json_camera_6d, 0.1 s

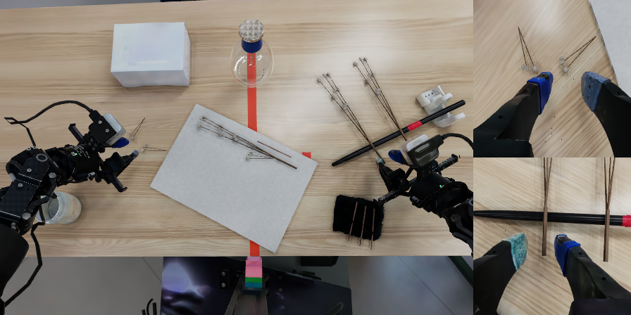R 296 0 655, -31 -47 83, 88 -48 6, 23. L -220 -19 683, 48 -22 85, 66 72 -19, 27. Camera 701, -6 -20 -98
{"right": {"position": [0.296, 0.000, 0.655], "rotation": [-0.372, -0.743, -0.557, 0.875, -0.481, 0.057], "gripper": 0.023}, "left": {"position": [-0.220, -0.019, 0.683], "rotation": [0.576, -0.655, -0.489, 0.663, 0.724, -0.190], "gripper": 0.027}}

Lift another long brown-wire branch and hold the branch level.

{"right": {"position": [0.295, -0.001, 0.664], "rotation": [-0.376, -0.747, -0.548, 0.876, -0.480, 0.053], "gripper": 0.024}, "left": {"position": [-0.220, -0.018, 0.683], "rotation": [0.577, -0.655, -0.488, 0.662, 0.725, -0.190], "gripper": 0.028}}
